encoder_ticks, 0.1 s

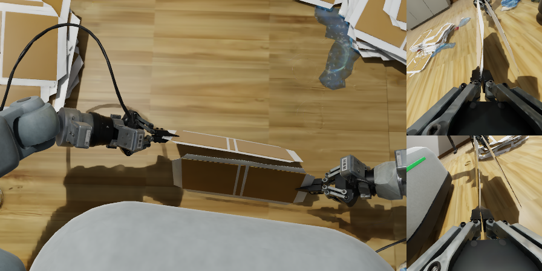R joints -15 39 -90 64 62 38 -51, 234 -178 117, -15 87 -47, 95 0 -31, 4. L joints 50 -35 32 -81 -4 -32 26, 302 101 139, 14 -86 -50, -94 3 -33, 3. Camera 101 11 1200, 20 3 -98, 14 -99 0
1880,2489,1022,2776,2751,2478,1467,4,2620,1645,2411,1121,2003,1684,2340,3

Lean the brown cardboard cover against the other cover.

1841,2488,1084,2771,2727,2469,1457,0,2627,1636,2412,1132,1994,1686,2334,0
